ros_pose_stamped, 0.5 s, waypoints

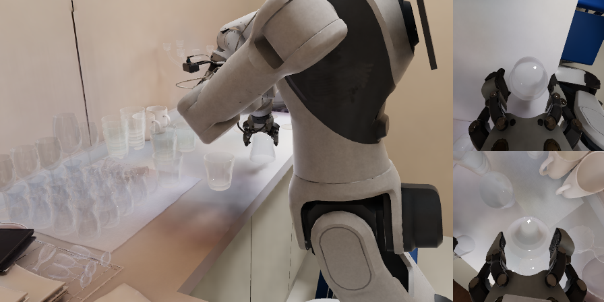R 516 -369 143, 32 39 -86, 78 -63 0, 93. L 236 -259 61, 10 -48 -87, -98 -19 -1, 81. Camera -185 946 509, 39 -85 -35, -91 -41 -1
right_pose: {position: {x: 0.5157, y: -0.3689, z: 0.1431}, orientation: {x: -0.871, y: -0.416, z: -0.236, w: 0.113}}
right_gripper: {position: 0.0931}
left_pose: {position: {x: 0.2363, y: -0.2589, z: 0.0610}, orientation: {x: 0.746, y: -0.615, z: 0.200, w: 0.159}}
left_gripper: {position: 0.0807}

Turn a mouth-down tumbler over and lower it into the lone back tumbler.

right_pose: {position: {x: 0.5151, y: -0.3686, z: 0.1364}, orientation: {x: -0.871, y: -0.415, z: -0.235, w: 0.113}}
right_gripper: {position: 0.0631}
left_pose: {position: {x: 0.2351, y: -0.2605, z: 0.0615}, orientation: {x: 0.744, y: -0.614, z: 0.202, w: 0.166}}
left_gripper: {position: 0.0489}
